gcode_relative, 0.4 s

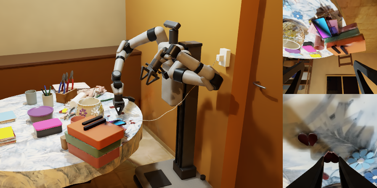R 357 -31 27, 1 1 -100, 7 100 1, 26. L 277 262 333, 59 1 -81, -3 100 -1, 89. Camera 797 1715 816, -31 -89 -34, -95 33 0

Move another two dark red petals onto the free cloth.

T1 G91 G1 X5.5 Y-20.1 Z-2.3 A0.0 B0.0 C0.0 S21.3
